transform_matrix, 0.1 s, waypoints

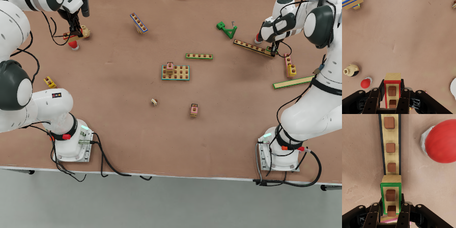R 529 -565 31, -9 -24 -97, 94 -35 0, 32. L 401 461 301, 0 0 -100, -97 -25 0, 32. Camera -307 -3 1138, 36 2 -93, 5 -100 -1
right matrix: 0.340 0.936 -0.094 0.529 0.904 -0.353 -0.243 -0.565 -0.260 -0.002 -0.965 0.031; gripper: 0.032
left matrix: 0.248 -0.969 0.002 0.401 -0.969 -0.248 0.002 0.461 -0.001 -0.002 -1.000 0.301; gripper: 0.032

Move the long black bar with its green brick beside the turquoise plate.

right matrix: 0.334 0.938 -0.093 0.528 0.906 -0.346 -0.244 -0.563 -0.261 -0.003 -0.965 0.032; gripper: 0.000
left matrix: 0.250 -0.968 0.001 0.401 -0.968 -0.250 0.002 0.461 -0.002 -0.002 -1.000 0.300; gripper: 0.000
